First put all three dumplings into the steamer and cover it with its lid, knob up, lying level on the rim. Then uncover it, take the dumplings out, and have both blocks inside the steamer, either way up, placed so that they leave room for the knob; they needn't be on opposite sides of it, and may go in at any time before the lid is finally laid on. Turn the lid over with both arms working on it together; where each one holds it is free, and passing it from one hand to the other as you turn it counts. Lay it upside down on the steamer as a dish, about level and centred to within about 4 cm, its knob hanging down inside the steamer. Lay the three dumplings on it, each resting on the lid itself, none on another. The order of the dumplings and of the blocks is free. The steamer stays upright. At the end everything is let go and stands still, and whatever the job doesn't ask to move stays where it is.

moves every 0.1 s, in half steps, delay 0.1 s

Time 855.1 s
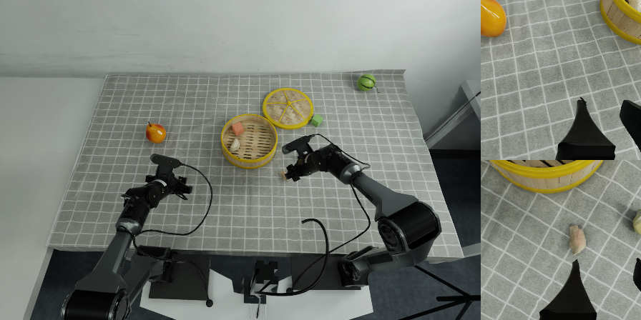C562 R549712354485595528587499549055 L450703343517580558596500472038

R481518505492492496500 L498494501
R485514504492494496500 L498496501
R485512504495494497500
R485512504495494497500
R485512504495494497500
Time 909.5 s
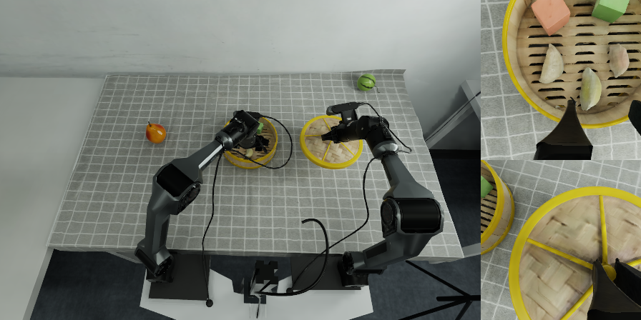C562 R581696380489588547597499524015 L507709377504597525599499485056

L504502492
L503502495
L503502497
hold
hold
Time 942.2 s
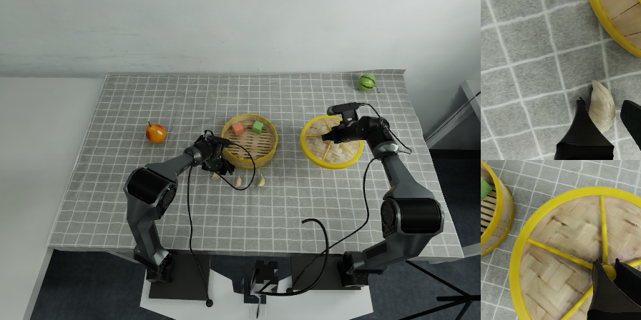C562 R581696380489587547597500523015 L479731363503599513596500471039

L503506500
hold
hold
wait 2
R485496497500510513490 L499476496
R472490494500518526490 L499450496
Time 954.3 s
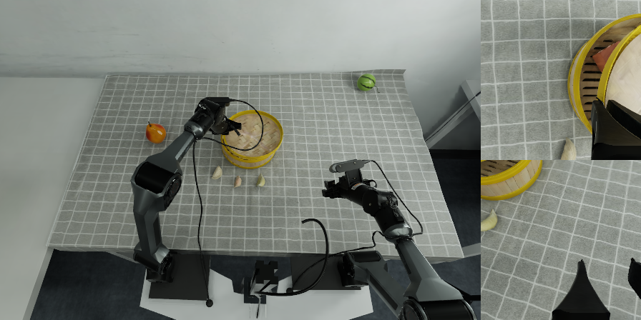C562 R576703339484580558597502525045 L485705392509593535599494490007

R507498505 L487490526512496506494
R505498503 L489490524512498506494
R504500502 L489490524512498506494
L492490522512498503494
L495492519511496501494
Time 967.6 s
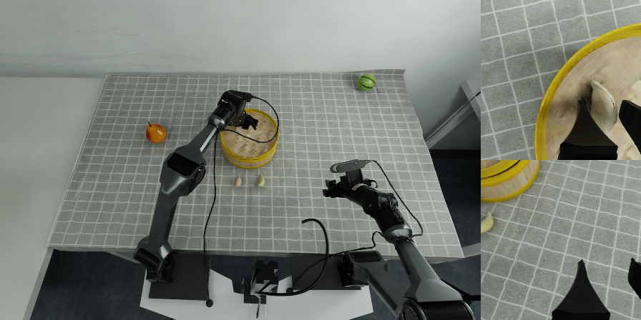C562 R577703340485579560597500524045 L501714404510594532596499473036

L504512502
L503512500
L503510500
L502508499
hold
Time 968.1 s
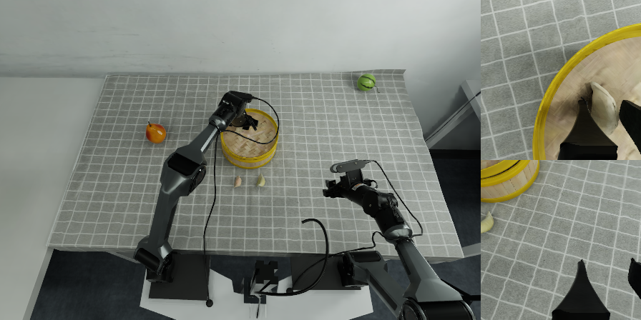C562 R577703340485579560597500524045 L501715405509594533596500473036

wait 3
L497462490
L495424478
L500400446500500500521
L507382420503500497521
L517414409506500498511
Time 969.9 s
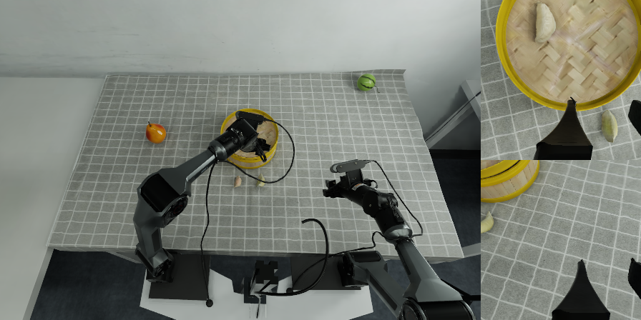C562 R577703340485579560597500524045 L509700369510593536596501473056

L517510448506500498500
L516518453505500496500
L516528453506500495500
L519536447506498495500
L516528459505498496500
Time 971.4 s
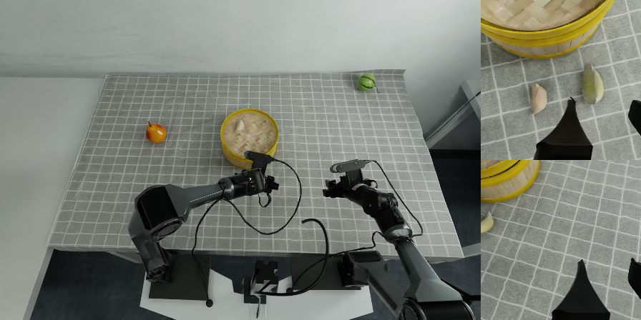C562 R577703340485579560597500524045 L516716346511590541596500473056

L503502495
hold
hold
hold
hold
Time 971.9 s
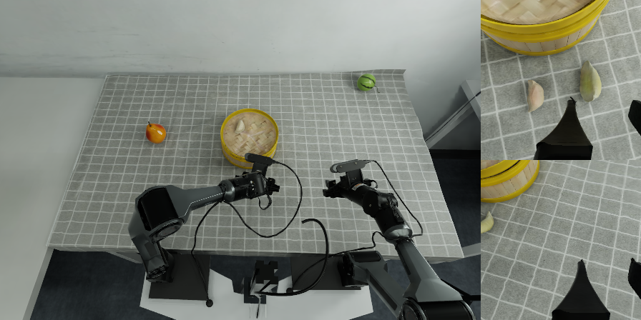C562 R577703340485579560597500524045 L517717345512590542596500473056

L503524516503494500500
L507550531503488500500
L509568539500488500500
L508570542500490500500
L506552536502494499500
L507534531
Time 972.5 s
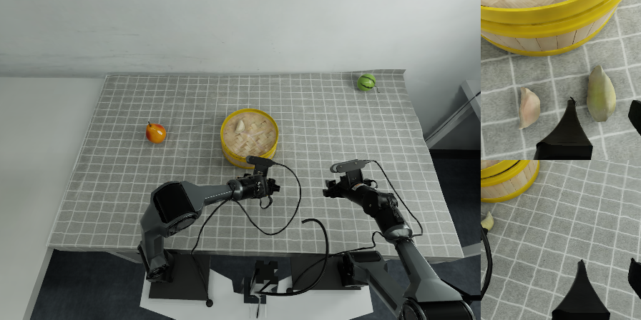C562 R577703340485579560597500524045 L517728349508590542598501478056

L506514521502498496460
L504504515500498497460
L503498510500498497460
L500498510500498500476
L502498509502498499477
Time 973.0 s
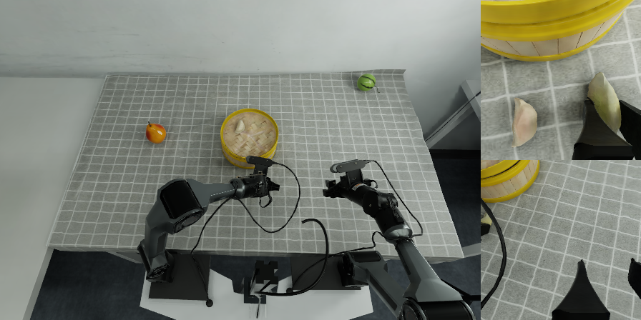C562 R577703340485579560597500524045 L518731351509590543598501479024

L502496509502498499477
L501454507
L499410506
L496374501
L490356498
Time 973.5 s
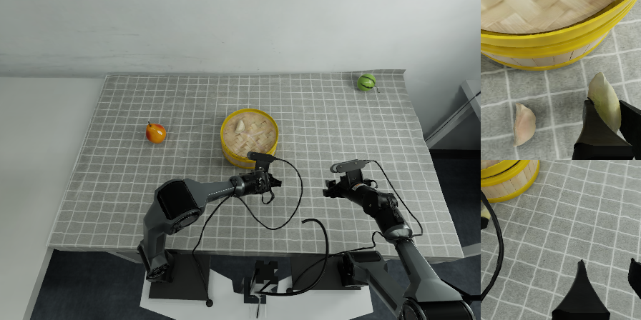C562 R577703340485579560597500524045 L520724353510589544598499479024

L489402493
L489450493
L491486492
L495496494
L495494494
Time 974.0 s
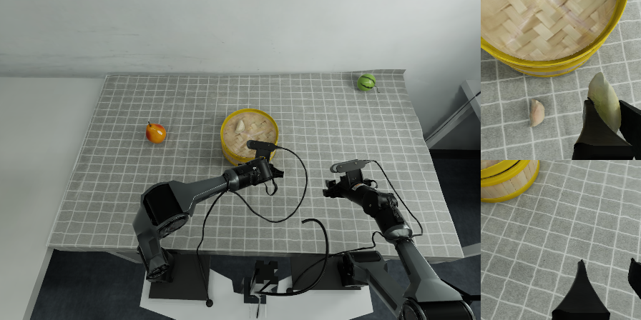C562 R577703340485579560597500524045 L519709353509589544598500480024

L496494495
L496494495
L497494497
L500496497
L502498499
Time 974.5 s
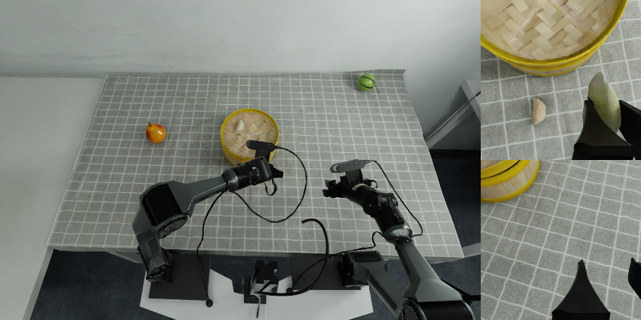C562 R577703340485579560597500524045 L518709353509590543598500480024

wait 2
L503480529
L504462556500504500490
L503464580
L497482589500504503490
L496498585
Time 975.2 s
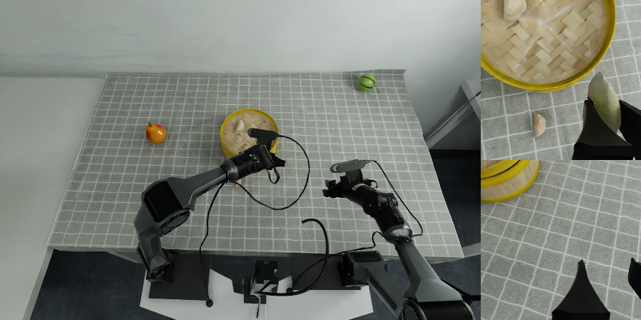C562 R577703340485579560597500524045 L520702361511589544598498478024

L499506585498504504490
L500508587
L499510585498504504490
L498514587
L499518588498504501490
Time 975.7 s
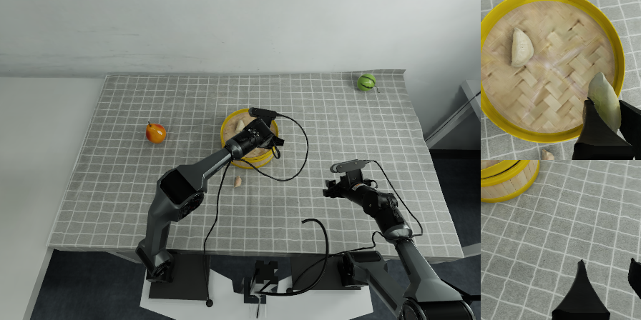C562 R577703340485579560597500524045 L520701379511589544597499476024

L499520585
L500532570498504501490
L500544554
L501546540
L502542534
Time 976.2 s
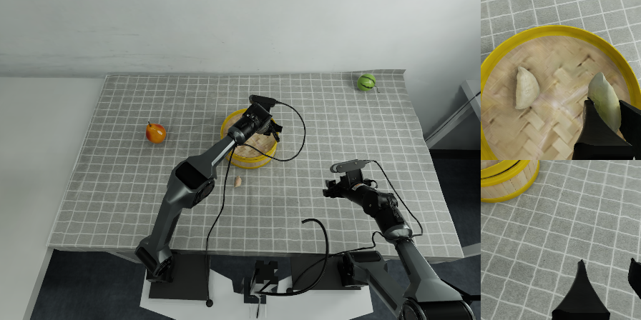C562 R577703340485579560597500524045 L521705394512589543596500473024

L500530526
L498528520
L497526515
L500528516
L503528516
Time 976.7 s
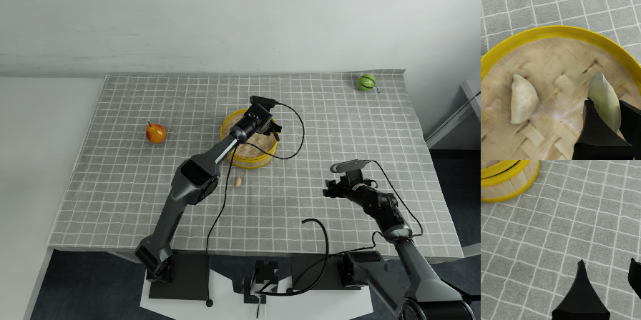C562 R577703340485579560597500524045 L521710397511590542596500473024

L503526516
L501524517
L501520517
L500518513502500499519
L499516511502500499519
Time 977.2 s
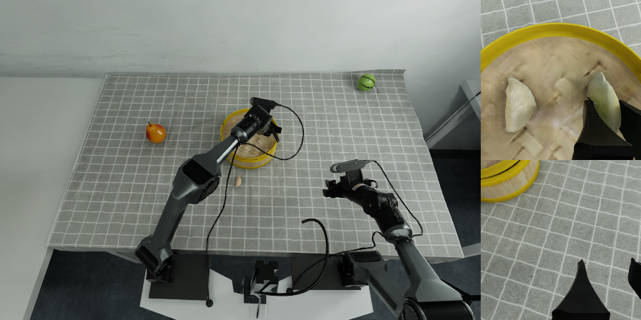C562 R577703340485579560597500524045 L521713398511590542596500473024

L500512510502500499516
L500512510
L498512510
L498510507
L499506506
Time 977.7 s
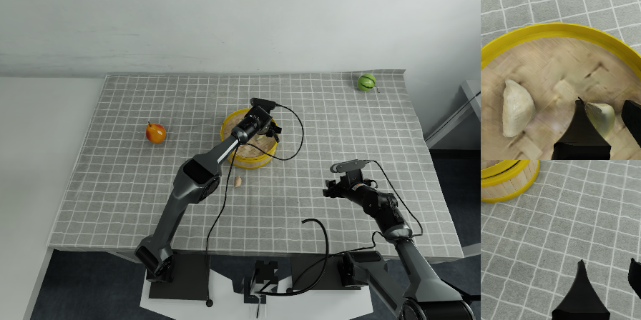C562 R577703340485579560597500524045 L522714399512590542596500473041

L500504503
L500504500
hold
hold
hold
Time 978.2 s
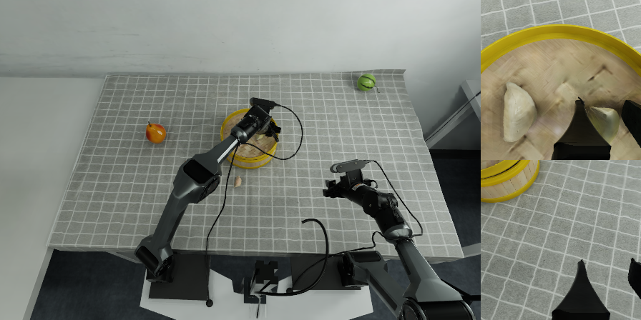C562 R577703340485579560597500524045 L521715399512590543596500473041

hold
L496466485
L492430473
L480406447497498500513
L471396426496496501513
L465424412494494502507
L461460410494494502500
L461484413494492502500
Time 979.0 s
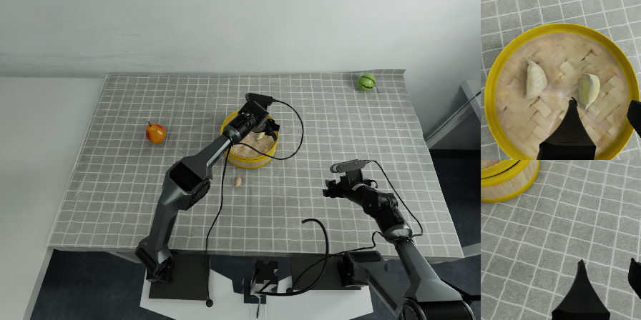C562 R577703340485579560597500524045 L517699389511590541597500474054

L460494419496492501500
L461496423497492500500
L463496425499494498500
L464506426500494500500
L465516428500494500500
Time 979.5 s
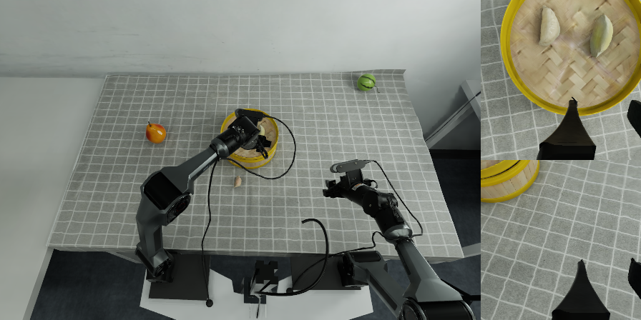C562 R577703340485579560597500524045 L508699371508593537598500478054

L465522431500494500500
L467534437498494501500
L471542441499494498500
L475544446499494498500
L483532463
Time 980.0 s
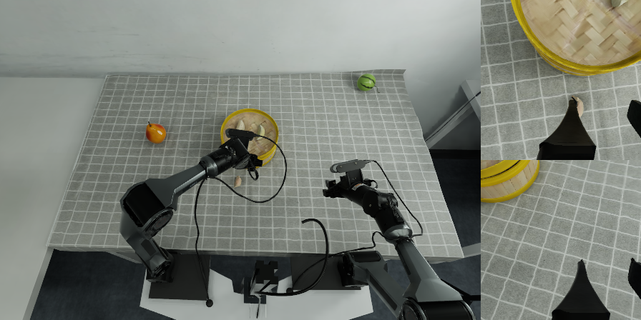C562 R577703340485579560597500524045 L501706357506594534598500482054

L487526472502496499500
L488522476
L488522476502496499500
L489518480
L492514483
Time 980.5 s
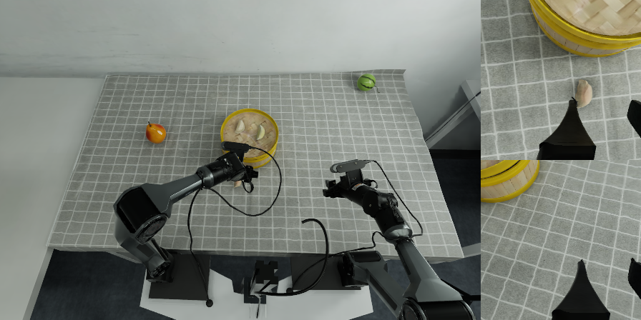C562 R577703340485579560597500524045 L498713351505594534599500484054

L494510487501498502500
L494508487
L493508488
L493510488
L494508489
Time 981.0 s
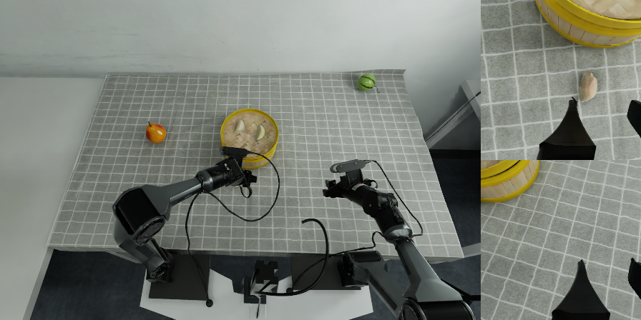C562 R577703340485579560597500524045 L497716348504594533599501485054

L497504493
L497500497
L499496498
L499496498
L499496498
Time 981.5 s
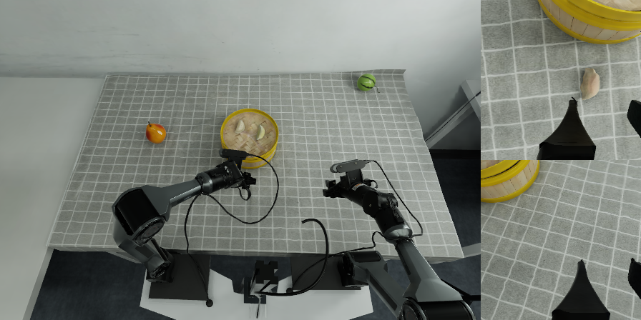C562 R577703340485579560597500524045 L496717347504594533599501485054

L499496498
hold
hold
hold
hold
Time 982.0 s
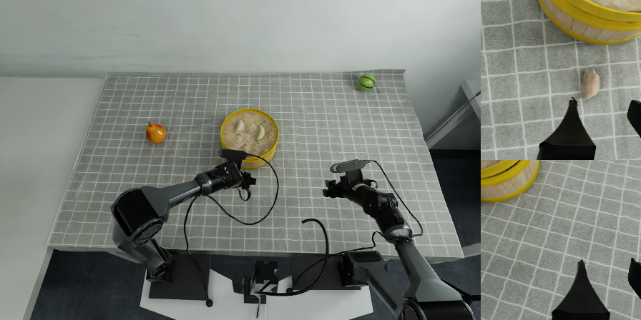C562 R577703340485579560597500524045 L496716347504594534599501485054

hold
L502528512500512500500
L503554523500524500500
L504572530500526500500
L502580532498518501500
L503566523498510501500
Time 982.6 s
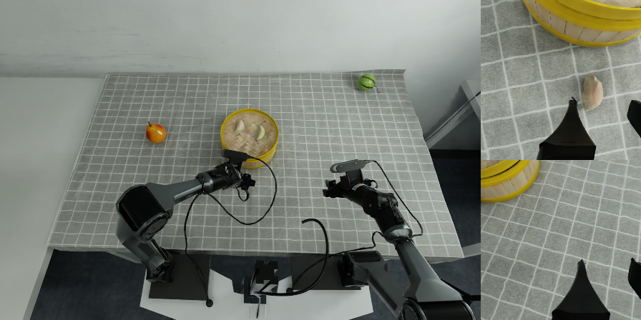C562 R577703340485579560597500524045 L497722350508593534597500476054

L503550516
L499530511498502501495
L496518508498500501495
L494512505498500504492
L494510502498500504492
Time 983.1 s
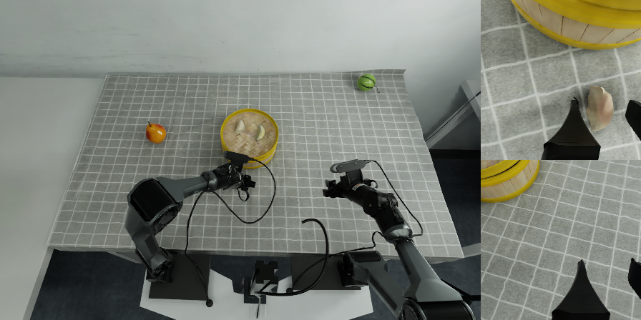C562 R577703340485579560597500524045 L498730352511594534596499472049

L494510502498500504492
L494508502498500501492
L495506504498500501492
L497504503498500501492
L500502500500500500492
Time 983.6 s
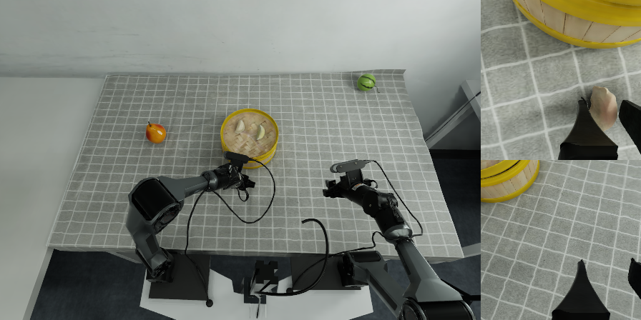C562 R577703340485579560597500524045 L497731353509594533596500472034

L500500500500500500492
L501498502500500500492
L500500500500500500492
L500500500500498500492
L501498502500500500492
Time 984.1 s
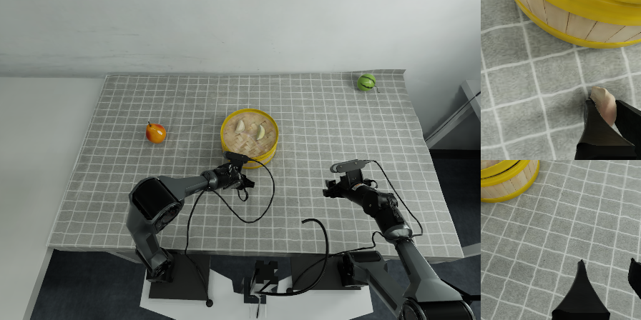C562 R577703340485579560597500524045 L497732353509594533596500472020

L500500500500500500492
L500500500500500500492
L500500500500500500495
L500500500500498500506
L500454500
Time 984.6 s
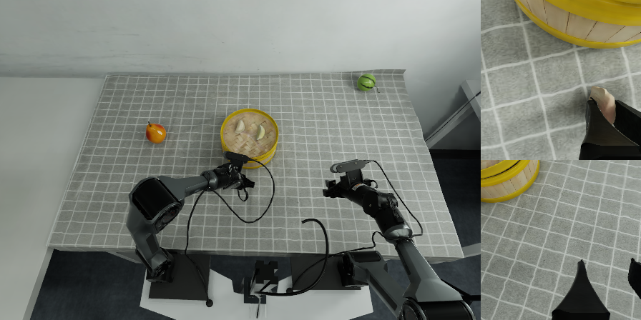C562 R577703340485579560597500524045 L497732353509594533596500472018

L500410500
L499374498
L498358494
L497402493
L497450490
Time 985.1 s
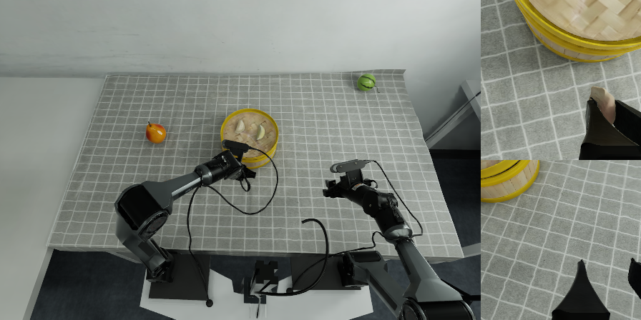C562 R577703340485579560597500524045 L497713354509594534597500474018

L497486490
L498494491
L499494493
L501494494
L501494494
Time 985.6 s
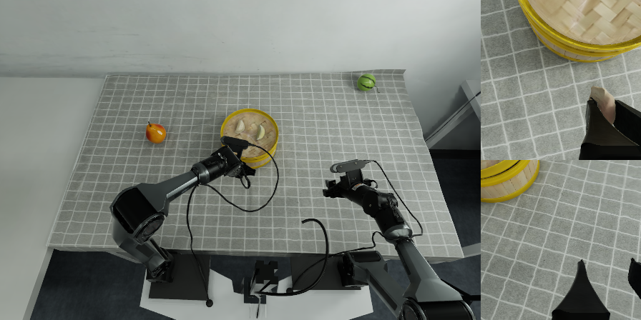C562 R577703340485579560597500524045 L497710354508594533596501474018

L501496494
hold
hold
hold
hold
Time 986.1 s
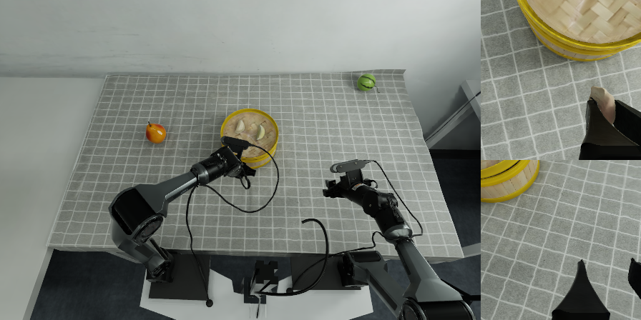C562 R577703340485579560597500524045 L497709353509594533596501473018

L507484525500500500490
L514466553
L520466576
L519478587
L515492580
L517504579
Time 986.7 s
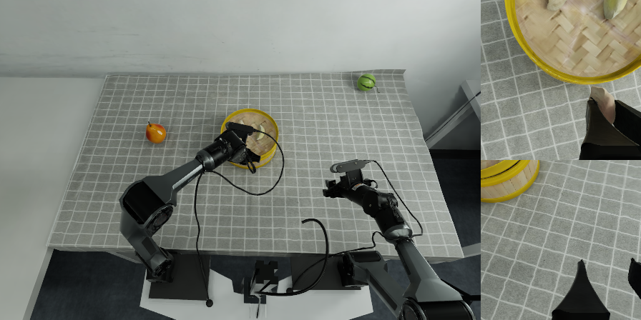C562 R577703340485579560597500524045 L502703364510594534596500472018

L517512581
L516516577
L513530564
L508538548
L504542537
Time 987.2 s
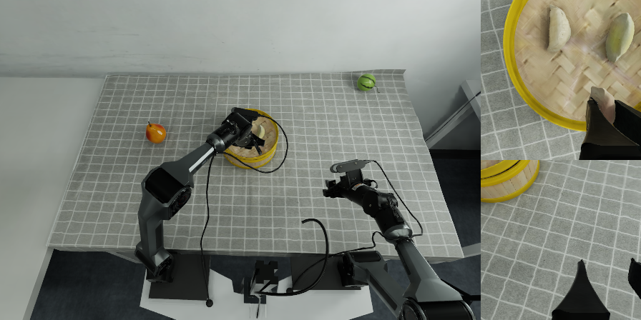C562 R577703340485579560597500524045 L505704378509594533596500472018

L506536533
L505524529
L504518525505498496490
L505518522505498496490
L503520520
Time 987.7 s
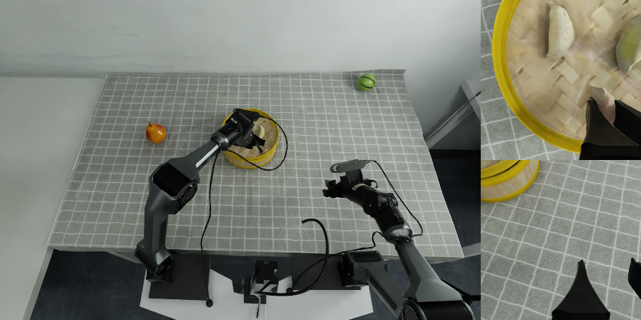C562 R577703340485579560597500524045 L506711382508595532596501472018

L501526517
L500528516
L497528515
L496524514
L497518512502498499520
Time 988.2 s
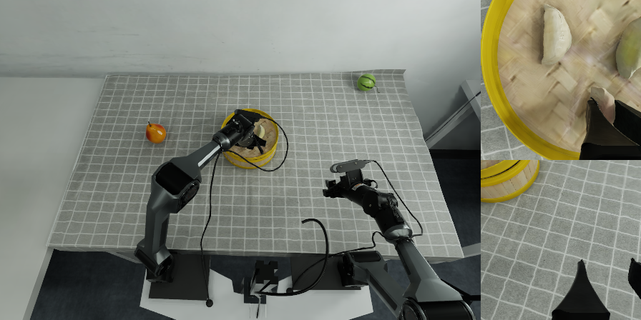C562 R577703340485579560597500524045 L507713383509594532596500472018

L496514511502498499520
L496512511502498499514
L495512509
L495512509
L496510508
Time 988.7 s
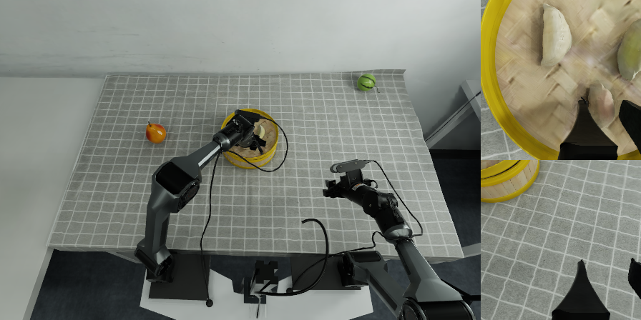C562 R577703340485579560597500524045 L507715383510594533596500472036

L498506504
hold
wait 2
L498468491
L495436484
L482408468504504499500
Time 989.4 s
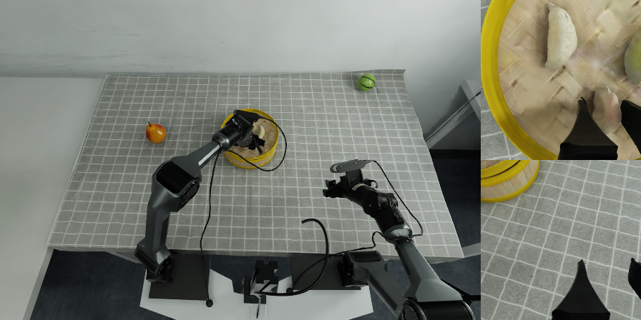C562 R577703340485579560597500524045 L506715384509594533596500473036

L472386459512508496500
L460400450518514493500
L449428446519516495500
L454454455517514496500
L450464460517514496500
